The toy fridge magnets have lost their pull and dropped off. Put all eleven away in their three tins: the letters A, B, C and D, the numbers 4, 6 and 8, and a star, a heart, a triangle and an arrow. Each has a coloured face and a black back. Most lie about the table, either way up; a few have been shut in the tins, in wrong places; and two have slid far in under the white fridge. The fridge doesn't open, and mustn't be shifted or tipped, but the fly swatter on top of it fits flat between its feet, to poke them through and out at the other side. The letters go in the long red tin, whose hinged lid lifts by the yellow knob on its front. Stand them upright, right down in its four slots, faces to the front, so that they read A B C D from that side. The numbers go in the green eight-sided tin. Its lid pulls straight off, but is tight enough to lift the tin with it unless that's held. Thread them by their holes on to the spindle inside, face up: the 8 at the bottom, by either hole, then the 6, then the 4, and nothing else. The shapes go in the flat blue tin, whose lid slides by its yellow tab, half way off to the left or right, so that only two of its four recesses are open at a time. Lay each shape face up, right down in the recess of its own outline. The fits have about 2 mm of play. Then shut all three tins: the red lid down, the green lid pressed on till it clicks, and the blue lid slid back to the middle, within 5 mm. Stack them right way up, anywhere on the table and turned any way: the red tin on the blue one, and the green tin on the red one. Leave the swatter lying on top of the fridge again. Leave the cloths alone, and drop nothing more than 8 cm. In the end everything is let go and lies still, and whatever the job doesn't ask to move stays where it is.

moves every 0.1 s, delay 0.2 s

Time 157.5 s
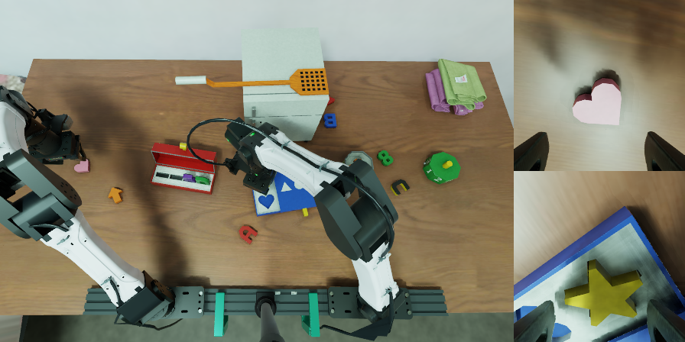C570 R509694314509600500546496589056 L373687329500600501599500514060

R499465501501500501500 L505534493496501497500
R500479499 L504526494497501497500
R501490499 L504520494496501497500
R501494499 L504518493496501497500
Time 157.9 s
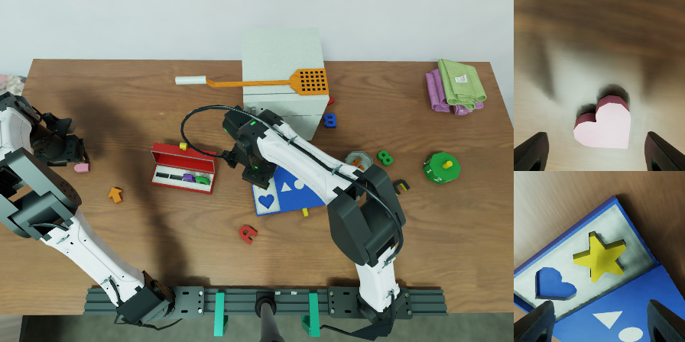C570 R509683314508600501546495589056 L373693329499600502599501514060

R502494498 L504518494496501497500
R502494498 L504517494497501497500
R502494498 L504517494497501497500
R501495499 L504514494497500498500
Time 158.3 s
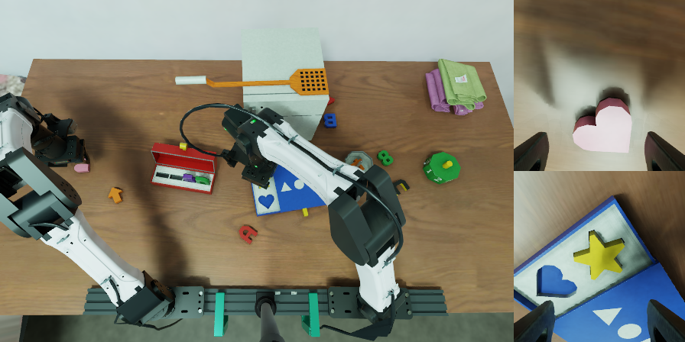C570 R509683314509600501546496589056 L373694329500600501599500513060

R500495500 L503509496
R500497500 L501504498
hold
hold
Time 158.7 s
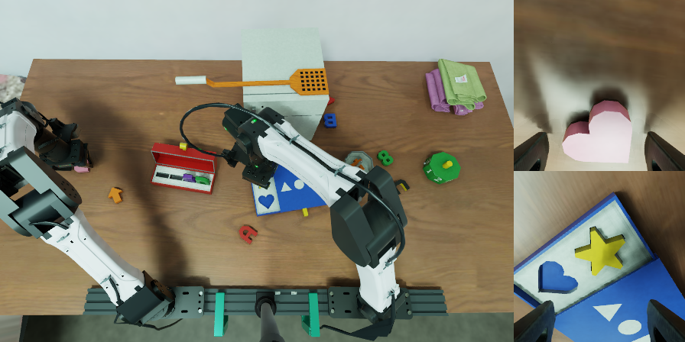C570 R509682314508600501546496589056 L374697327502600498599499513060

hold
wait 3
R517497494501506500500 L500500501500500500472
R533494488501513500500 L500500501500500500472
R557492478500520500500 L499498502500500500486
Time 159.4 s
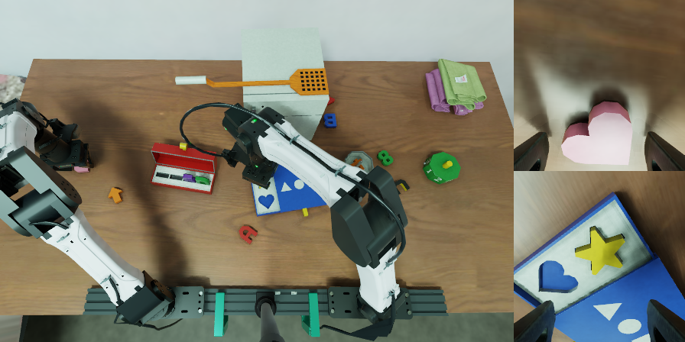C570 R511680313508600501547495588056 L374697327502600498599498513043

R571494475499525499500 L498496503501500501494
R578496471498527499500 L499486504501500501494
R576498471498526499500 L500477504501501501494
R575498470498525499500 L513465501501503502504
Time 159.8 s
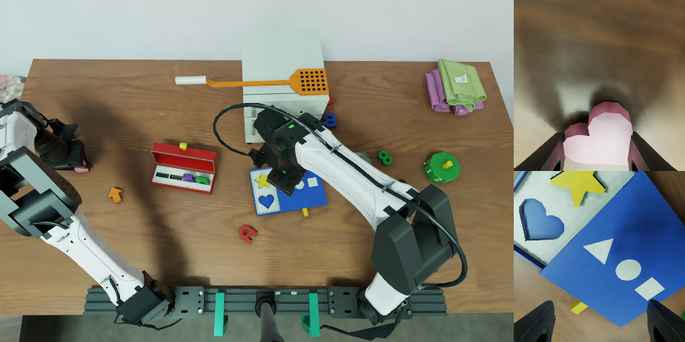C570 R531675306508600501565494576056 L374697327502600498599498513039

R575498470497525499500 L525454500502505503500
R575499469496524499500 L544442496503508504500
R575499468496523499500 L559433498505511506500
R563501470496519499500 L568439497506512506500
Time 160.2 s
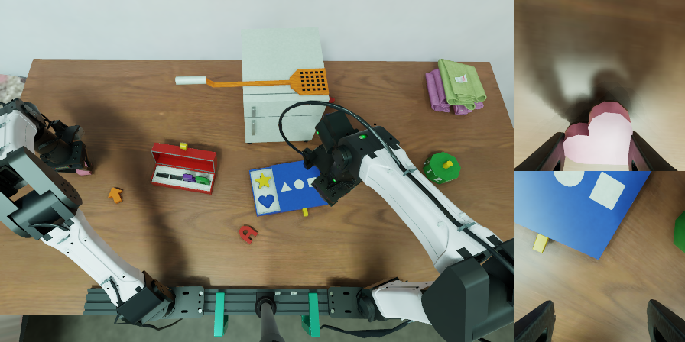C570 R557670298507600501585493553056 L381691323504600494599497510039

R552502474496516500500 L571449493505511505500
R529507482495508500500 L573465489504510504500
R513510487494502500500 L574475488505509504500
R502512490494498500500 L576481488506509504500
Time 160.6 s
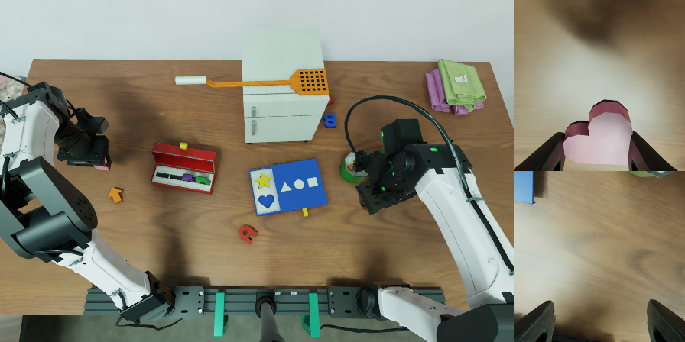C570 R576666292507600502595493531056 L405677321500600496600500494039

R500512490494498500500 L578484488506509504500
R500512491494499500500 L578486488506508503500
R500512491494499500500 L577488488506508503500
R500510493495499500500 L576488488507507503500
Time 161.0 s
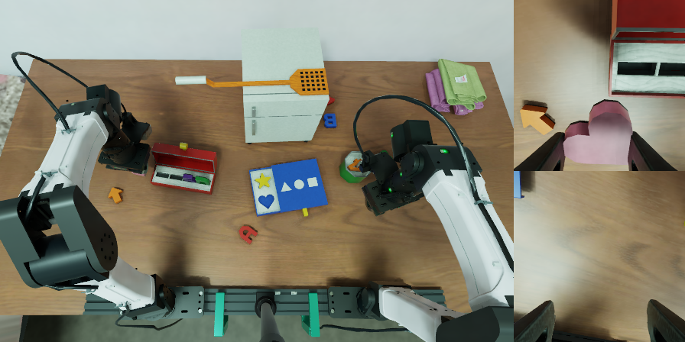C570 R577667291507600500594493532056 L433675316497600499598503478039

R500507496496499500500 L576488488507507503500
R500505498 L576489488507507502500
R500503499 L576490488507507502500
R500502499 L575495488507507501500
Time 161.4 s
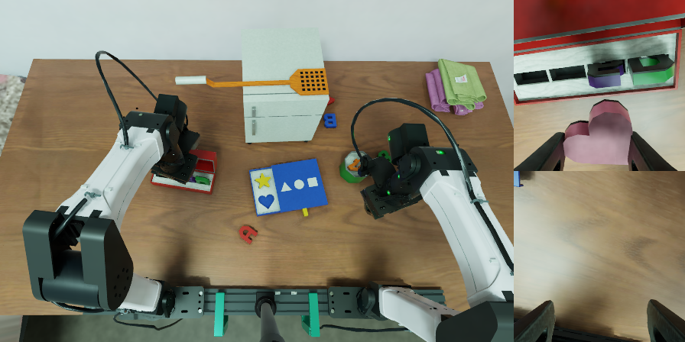C570 R577669290507600497594494534056 L460674311494600502593506463039

L575500489507507500500
L573509491507506500500
L574516492506507500500
L569518495506506499500
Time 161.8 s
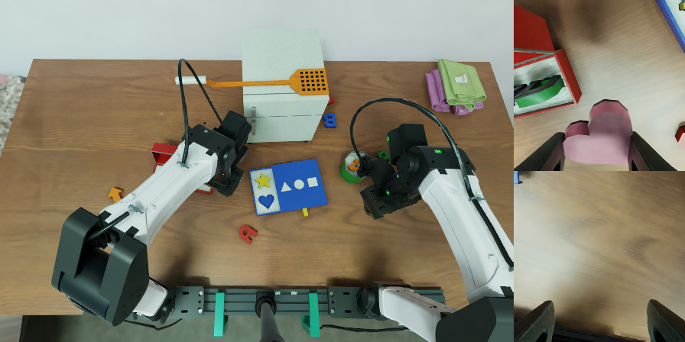C570 R577669290507600496594495534056 L485677305494600507586509450039

L563518497507506498500
L541515501506503498500
L522512504505501499500
L510502507504499499500
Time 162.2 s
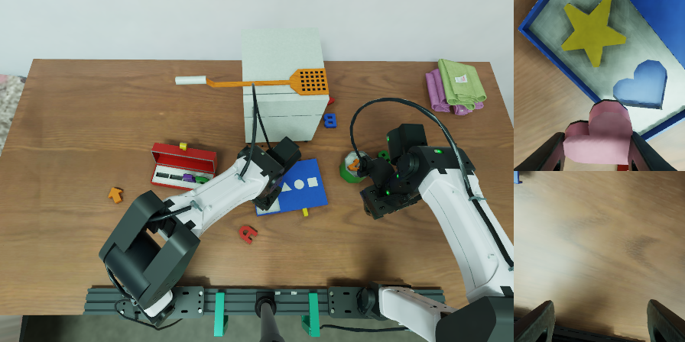C570 R577669290507600496594495534056 L505688302495599511580511441039

L505497505503499499500
L504495504
L504495503
L504495503
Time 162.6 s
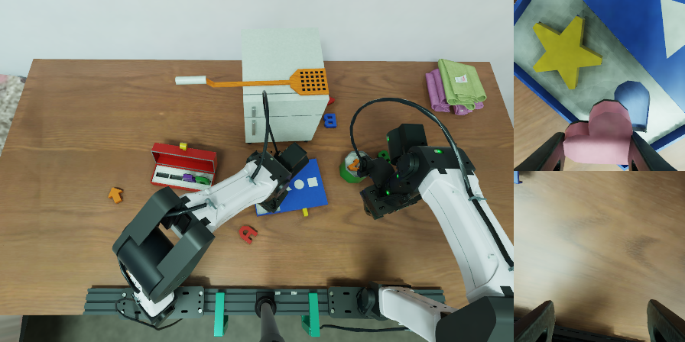C570 R577669290507600496594495534056 L506689303495599512581511442039

L504495503
L504495503
L504495503
L504495502
L504495502
L503495503
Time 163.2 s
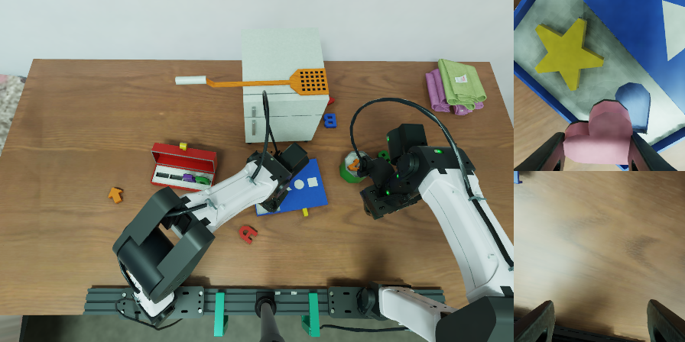C570 R577669290507600496594495534056 L506689303495599513581512442039

L503496503
L502497502
L501498501
hold
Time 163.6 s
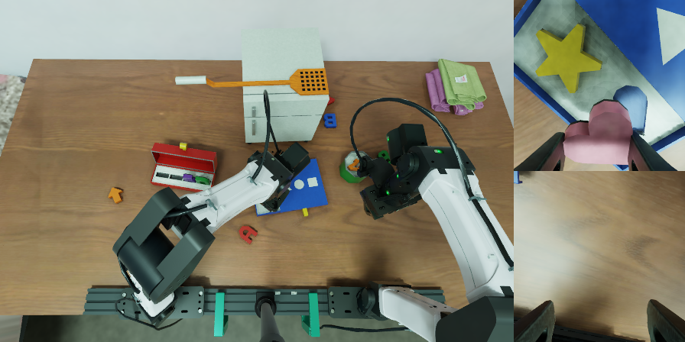C570 R577669290507600496594495534056 L507689303495599514581512442039

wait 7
L502501500
L505502500500500499500
L506504500500500498500
L506506499
L503510497
L501512496
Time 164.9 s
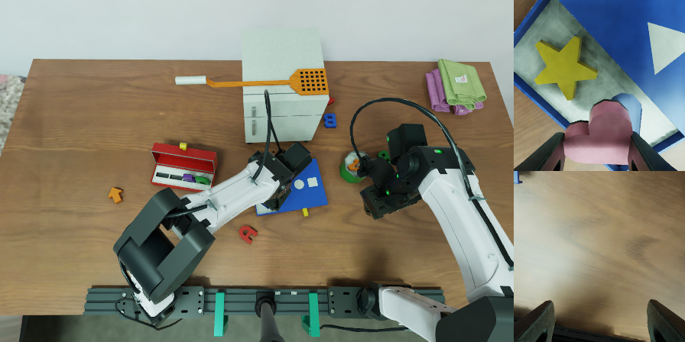C570 R577669290507600496594495534056 L509688304498599516581511442039

L499514496497499501500
L498517495496499501500
L497517494496499502500
L495517492495500502500
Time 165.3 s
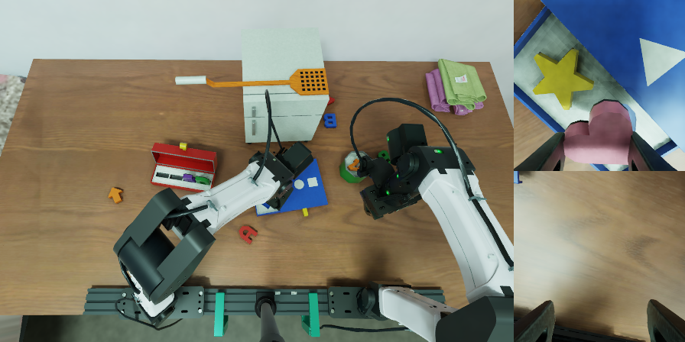C570 R577669290507600496594495534056 L511688306500598518581510443039

L494517492495500503500
L494516491495500503500
L493516491495500503500
L493517491495500503500
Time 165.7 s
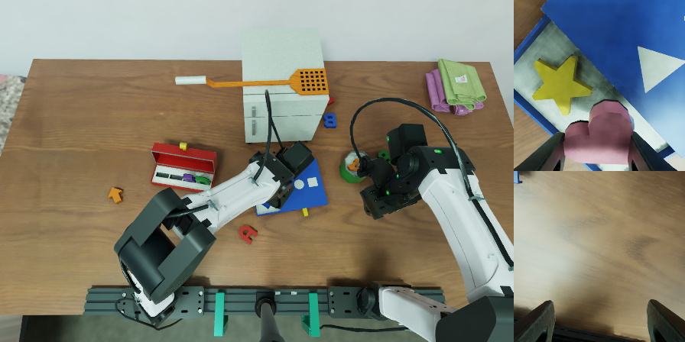C570 R577669290507600496594495534056 L511689306501598518581510443039

L494515491495500503500
L495511493496500502500
L497506495
L498502497
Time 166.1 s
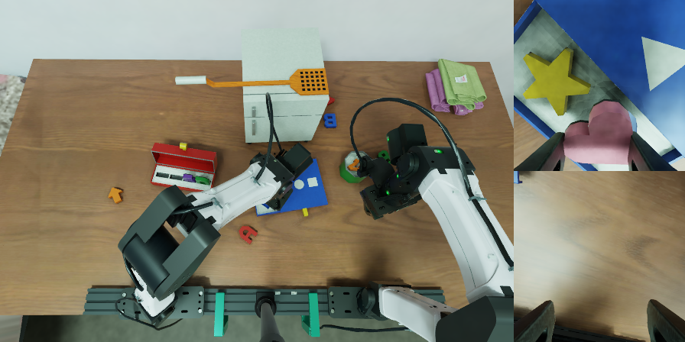C570 R577669290507600496594495534056 L510692304498599515581510442039

hold
hold
hold
L499500500
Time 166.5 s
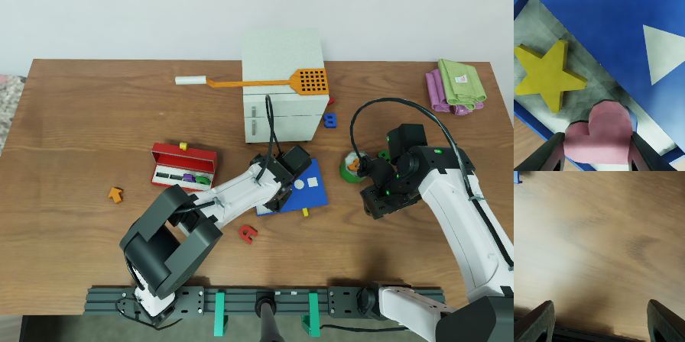C570 R577669290507600496594495534056 L510693304498599514581510442039

L498500500
L498501500
hold
L500501501500500501500
L501502501
L500503502
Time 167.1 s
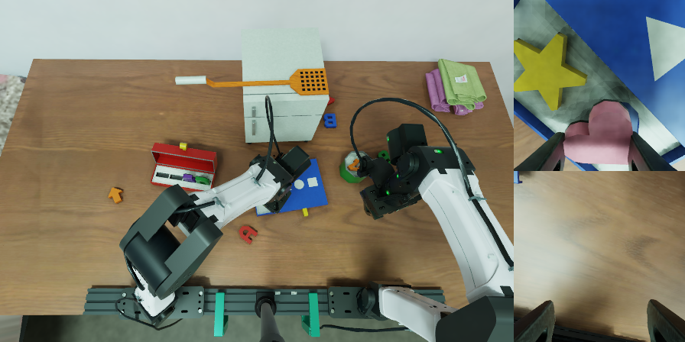C570 R577669290507600496594495534056 L509693303497599513581510442039

L501503502
L501502502
L501501502
L501501501500500500500
L501501499
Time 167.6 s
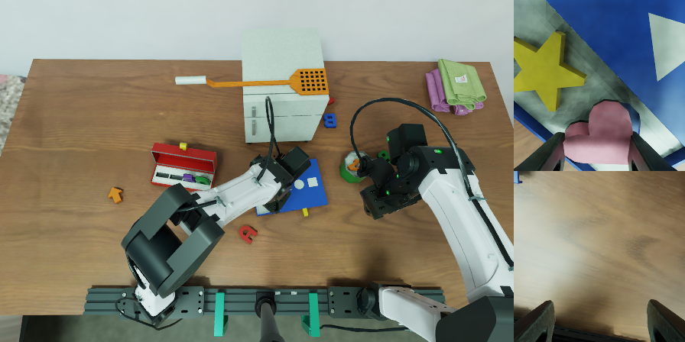C570 R577669290507600496594495534056 L509694303497599513581510442039

L501501497499500501500
L501501494
L502501493498500502500
L501500492
L501500495
L503498498
L502499499
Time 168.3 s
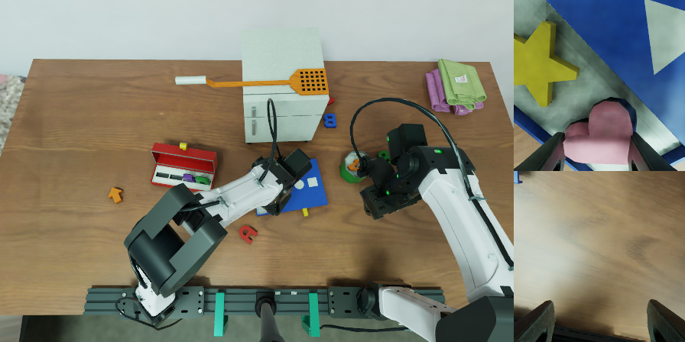C570 R577669290507600496594495534056 L509695301496599511581510442039

L502500498
L502501498
L501502497499500501500
L501502497
L501502497
L501502497
L501502497
L501502497
L501502498
L502502498
